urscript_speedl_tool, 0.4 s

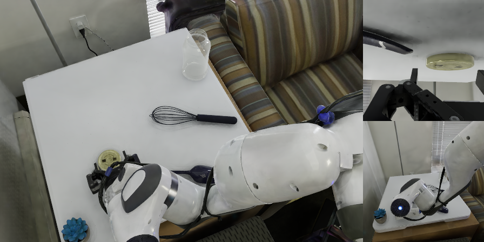R -200 851 334, -36 57 74, -90 0 -44, 80. Camera 875, 0 88 48, 100 0 0

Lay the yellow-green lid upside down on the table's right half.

speedl(in_tool([0.005, 0.000, 0.017, 0.01, 0.01, 0.01]), a=5)
rq_move(23)
